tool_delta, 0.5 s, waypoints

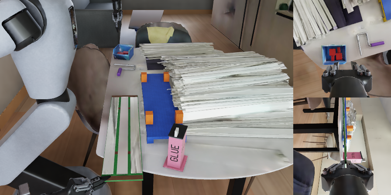R -112 591 566, 82 1 57, 1 -100 1, 6. L -168 406 1601, 4 100 -1, -21 0 -98, 43. Camera 604, 0 48 88, 100 -1 0

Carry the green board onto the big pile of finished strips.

R502640502497500503494 L500500500500500500499
